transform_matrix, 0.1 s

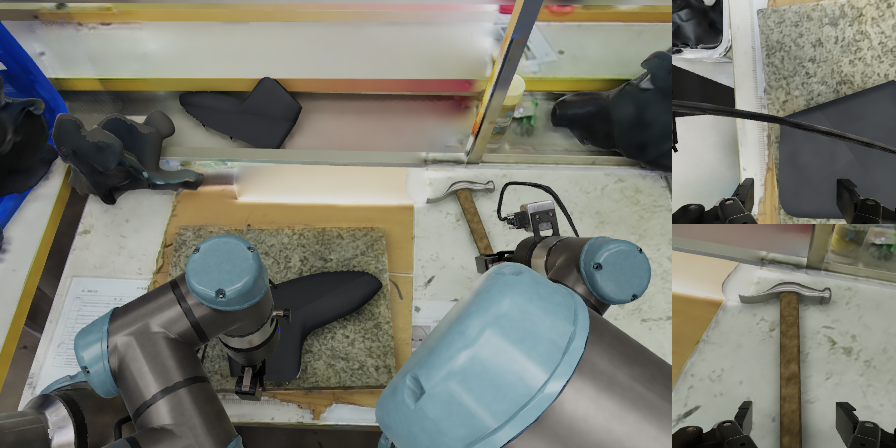R 419 -290 76, 51 8 -86, 19 -98 2, 71. L 230 114 102, 0 0 -100, 100 -10 0, 70. Camera 10 8 859, 52 -1 -85, -1 -100 0
right matrix: 0.842 0.187 0.506 0.419 0.172 -0.982 0.077 -0.290 0.511 0.022 -0.859 0.076; gripper: 0.071
left matrix: 0.096 0.995 -0.003 0.230 0.995 -0.096 -0.003 0.114 -0.004 -0.003 -1.000 0.102; gripper: 0.070

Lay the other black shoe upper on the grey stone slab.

right gripper: 0.070
left matrix: 0.100 0.995 0.005 0.234 0.995 -0.100 0.003 0.112 0.003 0.004 -1.000 0.105; gripper: 0.071
